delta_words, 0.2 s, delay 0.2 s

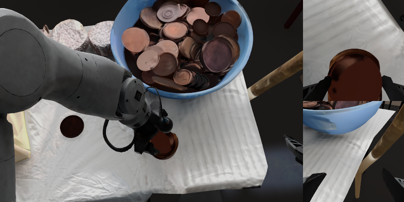R 374 652 202, -41 60 68, 86 2 50, 82. L 31 749 200, 40 90 -15, -34 0 -94, 70. Camera 812, 0 92 39, 100 0 0

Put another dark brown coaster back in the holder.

L left 1 down 12 tipaway 0 close 15
